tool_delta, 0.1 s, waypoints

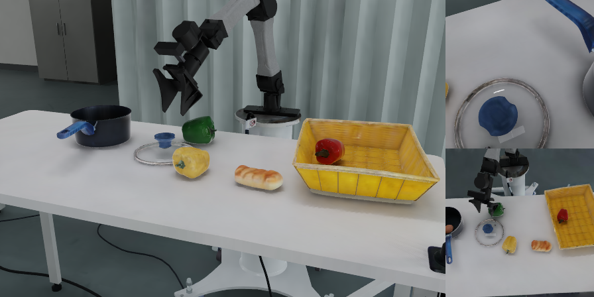R -135 334 1245, -48 65 -58, -73 6 68, 74. Camera 441, 0 34 94, 100 0 0

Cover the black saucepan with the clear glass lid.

R508489491500508494499
